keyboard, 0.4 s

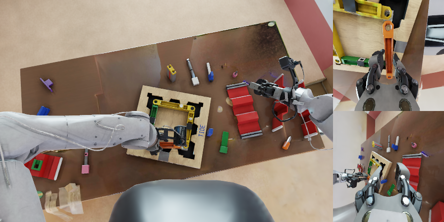R 321 835 342, -67 52 53, 70 68 23, 37. L -24 930 139, 26 96 -1, -4 0 -100, 22. Camera 1005, 0 96 28, 100 0 0

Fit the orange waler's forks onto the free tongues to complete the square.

L> f5 x22
